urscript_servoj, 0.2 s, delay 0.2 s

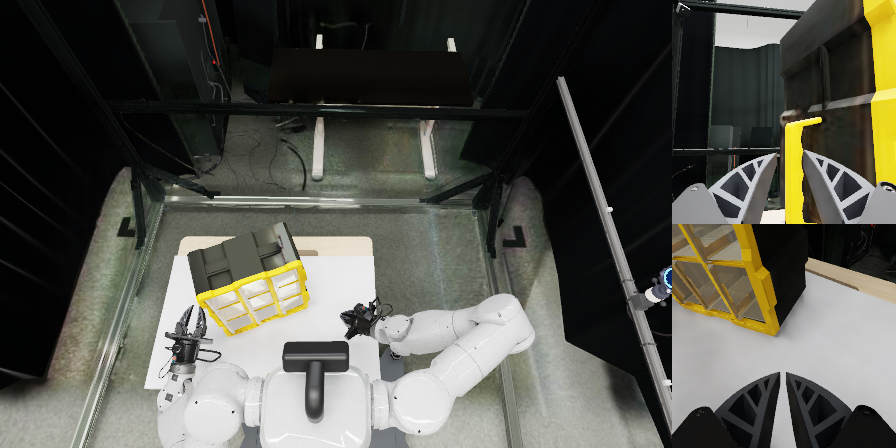R joints 3 -35 -62 -123 78 -16 -16, 307 -65 113, 42 67 -61, 76 -63 -17, 6. L joints 132 -72 -116 -89 -51 -44 -47, 295 405 212, 94 -13 30, -14 -99 0, 32. Camera -91 -32 1409, 51 0 -86, 1 -100 1
servoj([0.0504, -0.6063, -1.0774, -2.1398, 1.3608, -0.2724, -0.2815]) # right
rq_move(238) # right
servoj([2.2953, -1.2637, -2.0215, -1.5544, -0.8847, -0.7694, -0.8254]) # left
rq_move(163) # left

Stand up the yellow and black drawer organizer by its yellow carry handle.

rq_move(240) # right
servoj([2.2046, -1.2879, -2.0353, -1.5908, -0.7894, -0.6674, -0.7697]) # left
rq_move(162) # left
